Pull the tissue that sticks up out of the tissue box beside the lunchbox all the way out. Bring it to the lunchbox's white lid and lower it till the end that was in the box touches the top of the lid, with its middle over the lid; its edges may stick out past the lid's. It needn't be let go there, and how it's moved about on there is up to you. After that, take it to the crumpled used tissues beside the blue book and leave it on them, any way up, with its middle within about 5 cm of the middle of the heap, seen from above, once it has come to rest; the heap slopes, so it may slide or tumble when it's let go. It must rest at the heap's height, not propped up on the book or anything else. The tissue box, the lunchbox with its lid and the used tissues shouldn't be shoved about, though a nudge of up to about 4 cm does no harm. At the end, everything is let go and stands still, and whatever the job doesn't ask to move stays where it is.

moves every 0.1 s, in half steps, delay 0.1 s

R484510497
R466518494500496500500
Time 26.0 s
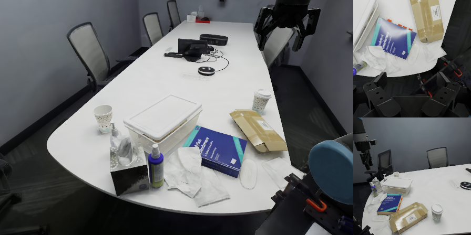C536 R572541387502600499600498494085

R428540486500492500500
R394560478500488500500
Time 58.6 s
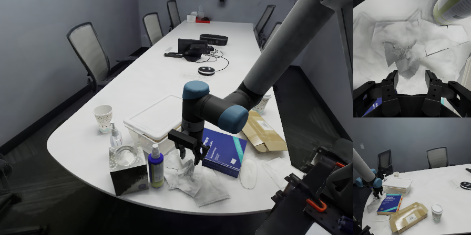C536 R517640376501600499416501554049

R498480501503500501534
R500462500500500500523
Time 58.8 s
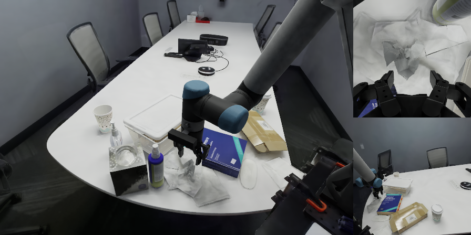C536 R517640376500600500416500554069

R499436498500500500509
R501416497
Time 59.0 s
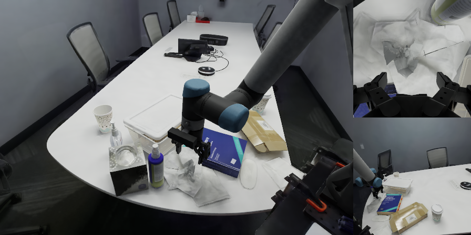C536 R517638376500600500416500554084

R501386497
R501362497
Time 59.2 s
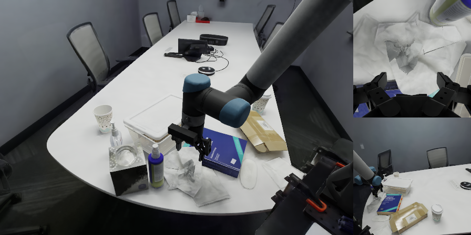C536 R517633376500600500416500554085

R501356497
R501360497
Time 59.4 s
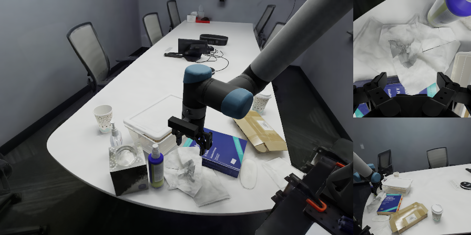C536 R517626376500600500416500554085

R501384497
R501408497
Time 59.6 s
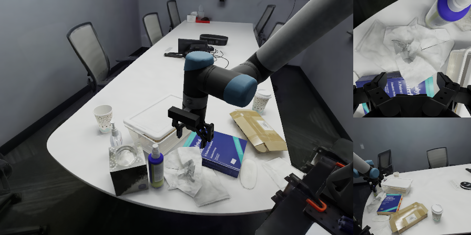C536 R517617376500600500416500554085

R499440498
R499464498
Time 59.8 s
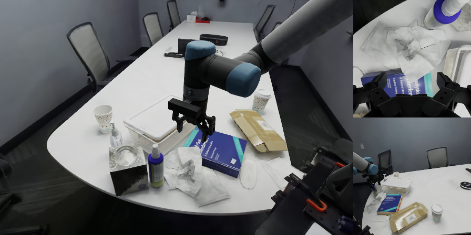C536 R517611376500600500416500554085

R499480498
R499492498
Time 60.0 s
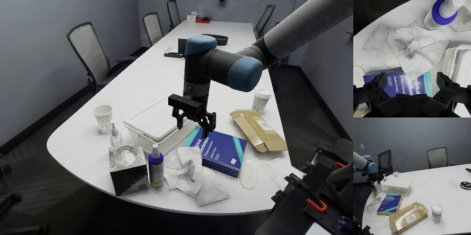C536 R517608376500600500416500554085

hold
hold
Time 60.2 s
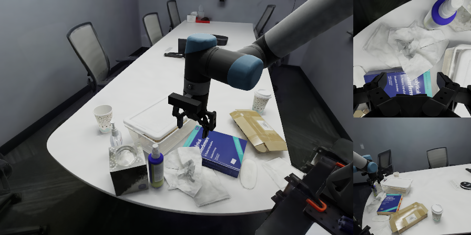C536 R517608376500600500416500554085

hold
hold
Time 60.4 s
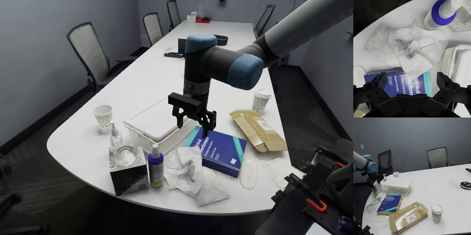C536 R517607376500600500416500554085

hold
hold
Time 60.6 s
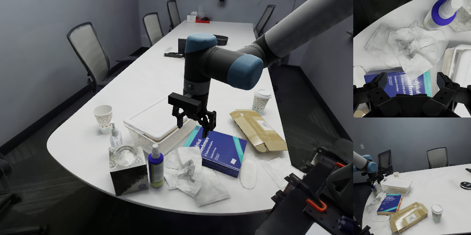C536 R517607376500600500416500554085

hold
hold
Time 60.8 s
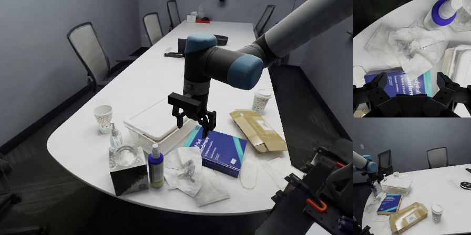C536 R517607376500600500416500554085

hold
hold
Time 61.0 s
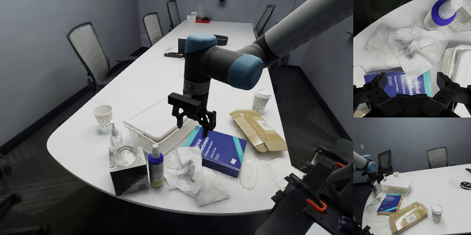C536 R517607376500600500416500554085

hold
hold
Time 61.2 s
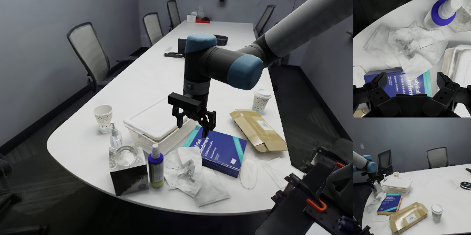C536 R517607376500600500416500554085

hold
hold
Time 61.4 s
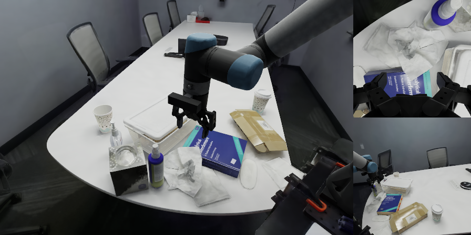C536 R517607376500600500416500554085

done
